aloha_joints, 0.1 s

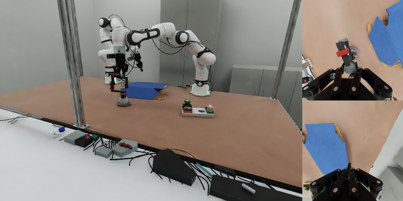R joints 65 -22 22 -160 32 157 139, 45 -83 198, -5 34 -94, -99 -17 -1, 0. L joints -46 45 3 -58 0 102 64, 563 24 229, 1 3 -100, -96 28 0, 41. Camera 1665 804 487, -85 -41 -32, -43 90 0
[-0.800, 0.783, 0.061, -1.017, -0.008, 1.783, 1.115, 0.46, 1.126, -0.387, 0.377, -2.790, 0.561, 2.742, 2.432, 0.00]

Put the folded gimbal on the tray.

[-0.796, 0.782, 0.059, -1.013, -0.013, 1.775, 1.119, 0.01, 1.126, -0.387, 0.377, -2.790, 0.561, 2.742, 2.432, 0.00]
